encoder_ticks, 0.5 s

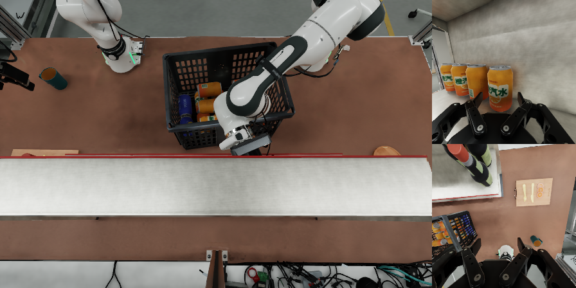R joints -2 -4 -1 -88 3 77 1, 489 -544 510, -12 4 -99, -7 -100 -3, 89. L joints -24 41 -23 -84 111 106 -121, 760 162 335, 92 39 -9, 39 -92 -1, 88. Camera 830 11 1019, -32 -1 -95, 0 100 -1
2020,2005,2032,1050,2077,2921,2054,89,1775,2516,1783,1091,3316,3251,673,88

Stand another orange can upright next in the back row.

2020,2005,2032,1050,2077,2921,2054,89,1734,2388,1698,996,3127,3167,816,87
